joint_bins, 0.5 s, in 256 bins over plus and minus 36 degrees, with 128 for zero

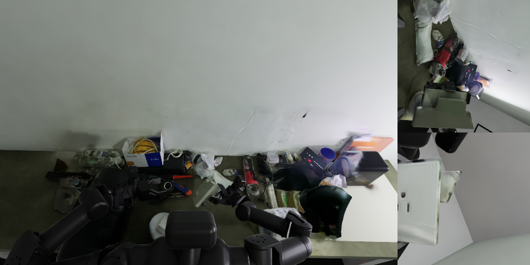R joints -39 -57 75 -114 -95 -29 67, 303 -64 337, -16 74 66, 91 36 -19, 86. L joints 58 77 62 -144 99 28 -18, 322 133 325, 35 -89 -29, -82 -44 36, 92. Camera -118 -17 1206, 67 -1 -74, 1 -100 2

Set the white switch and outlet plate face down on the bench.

128 128 128 128 128 128 128 109 168 199 137 108 121 57 169 220
